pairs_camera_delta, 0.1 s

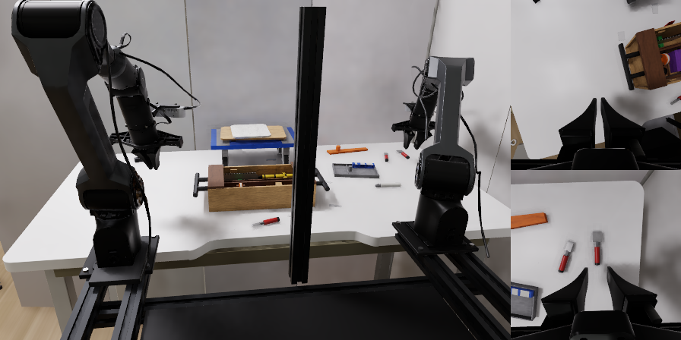R 509 -81 1239, -4 78 62, 99 -4 12, 30. L -239 -16 891, 5 72 69, 99 6 -13, 7. Camera 475, 0 -92 -40

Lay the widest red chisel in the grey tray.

R: position x=+0 y=+0 z=+1 rotation rx=+0.2 ry=+0.0 rz=-0.1 grip=+1 | L: position x=+0 y=+0 z=+0 rotation rx=-0.1 ry=+0.0 rz=+0.0 grip=-1
